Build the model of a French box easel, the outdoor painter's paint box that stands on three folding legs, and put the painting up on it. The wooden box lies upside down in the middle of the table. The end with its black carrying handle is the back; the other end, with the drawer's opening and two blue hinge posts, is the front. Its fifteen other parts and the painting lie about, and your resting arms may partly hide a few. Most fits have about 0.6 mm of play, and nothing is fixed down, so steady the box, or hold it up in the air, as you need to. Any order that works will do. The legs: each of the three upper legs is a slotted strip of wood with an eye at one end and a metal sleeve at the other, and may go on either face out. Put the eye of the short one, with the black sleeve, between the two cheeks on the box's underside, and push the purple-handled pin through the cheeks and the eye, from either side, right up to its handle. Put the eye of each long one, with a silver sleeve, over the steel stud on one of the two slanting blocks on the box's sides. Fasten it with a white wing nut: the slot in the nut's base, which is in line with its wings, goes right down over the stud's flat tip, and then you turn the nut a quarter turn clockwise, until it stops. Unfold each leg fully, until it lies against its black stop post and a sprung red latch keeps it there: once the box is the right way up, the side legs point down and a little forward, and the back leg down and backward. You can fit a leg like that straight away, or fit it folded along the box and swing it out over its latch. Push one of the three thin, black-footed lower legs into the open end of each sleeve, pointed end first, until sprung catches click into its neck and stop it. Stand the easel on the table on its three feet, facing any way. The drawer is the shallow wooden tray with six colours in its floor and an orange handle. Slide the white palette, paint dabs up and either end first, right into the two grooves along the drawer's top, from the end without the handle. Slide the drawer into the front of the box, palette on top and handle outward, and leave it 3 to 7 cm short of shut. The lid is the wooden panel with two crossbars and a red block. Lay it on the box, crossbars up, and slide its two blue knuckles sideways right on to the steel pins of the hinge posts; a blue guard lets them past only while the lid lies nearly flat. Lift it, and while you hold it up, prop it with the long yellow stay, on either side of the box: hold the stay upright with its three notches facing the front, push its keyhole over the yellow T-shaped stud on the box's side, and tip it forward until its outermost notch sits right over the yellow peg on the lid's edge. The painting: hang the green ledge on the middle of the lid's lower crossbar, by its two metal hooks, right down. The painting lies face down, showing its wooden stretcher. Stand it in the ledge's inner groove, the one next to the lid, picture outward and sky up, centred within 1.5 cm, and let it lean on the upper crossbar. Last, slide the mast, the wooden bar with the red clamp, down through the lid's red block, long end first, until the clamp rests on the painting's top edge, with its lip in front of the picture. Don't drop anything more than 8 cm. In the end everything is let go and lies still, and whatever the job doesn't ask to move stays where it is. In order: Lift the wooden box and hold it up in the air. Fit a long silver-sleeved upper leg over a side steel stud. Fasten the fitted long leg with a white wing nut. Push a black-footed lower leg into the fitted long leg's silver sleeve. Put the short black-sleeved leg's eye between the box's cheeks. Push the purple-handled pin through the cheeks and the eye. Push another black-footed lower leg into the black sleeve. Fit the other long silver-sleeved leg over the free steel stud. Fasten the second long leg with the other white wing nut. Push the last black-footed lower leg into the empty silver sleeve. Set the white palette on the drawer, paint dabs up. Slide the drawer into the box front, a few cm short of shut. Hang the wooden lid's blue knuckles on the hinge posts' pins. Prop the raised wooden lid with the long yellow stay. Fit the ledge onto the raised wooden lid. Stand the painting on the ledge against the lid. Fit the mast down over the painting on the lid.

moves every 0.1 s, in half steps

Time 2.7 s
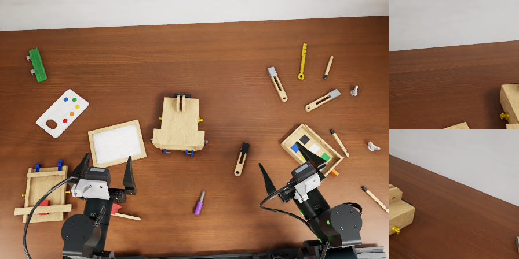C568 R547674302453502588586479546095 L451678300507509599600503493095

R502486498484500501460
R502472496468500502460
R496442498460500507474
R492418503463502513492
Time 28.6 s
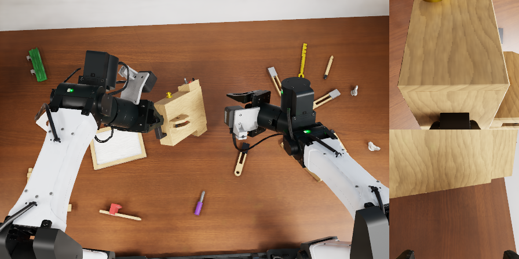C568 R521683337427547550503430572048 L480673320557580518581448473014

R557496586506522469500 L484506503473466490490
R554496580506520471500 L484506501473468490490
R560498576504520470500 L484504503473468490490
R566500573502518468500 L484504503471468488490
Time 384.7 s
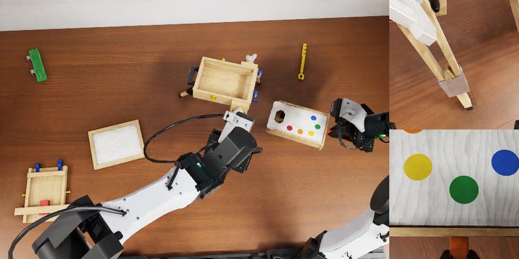C568 R588695323444581516535506594008 L528693316537569563590492456062

R470430605521480512493 L481512517535492513500
R465434597523482514493 L477516514531492514500
R467446569523488516493 L475512512533488512500
R469454542521496518493 L475506512539486509500
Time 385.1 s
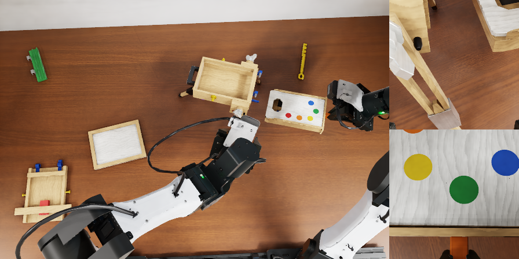C568 R587693332446583511526504596008 L532691318539553575590495456062

R470454532520498521493 L470500506543482507500
R468454532520500523493 L462502503543480507500
R468454532520500523493 L450502500540474505500
R468456532522500522493 L444502500537472505500
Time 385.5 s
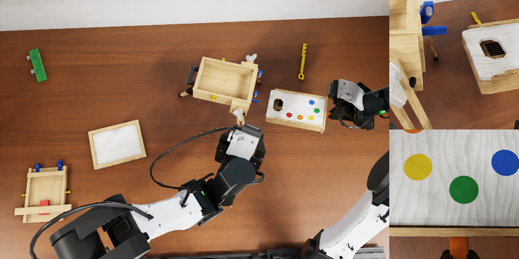C568 R587692333446583512526503597008 L534685318539528588592494461062

R468458530520500523493 L444512500523476512500
R468464525516500523493 L445520510515478515500
R471468520514502521493 L449516516511480513500
R477478516509502517493 L453516518509482511500
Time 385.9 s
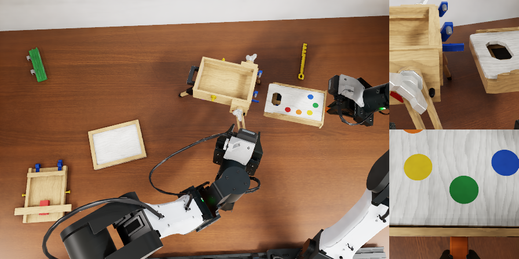C568 R585689335442580515525500597008 L532684319534517592594496466062

R483484511507502515493 L451518520509482509500
R487488509505502512493 L452516522509482509500
R490492505505502508493 L452520522509482509500
R496496502 L453520520505484512500
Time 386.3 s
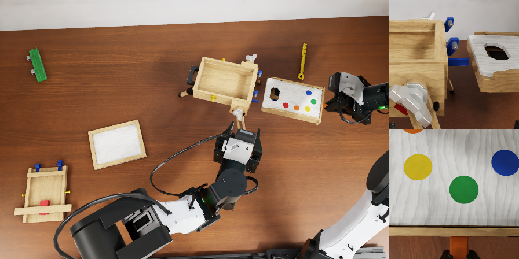C568 R583687336438577518525498597008 L531683320532510594595494468062

L453524518501484514500
L455522515499486514500
L457520513499486512500
L457520513499488512500
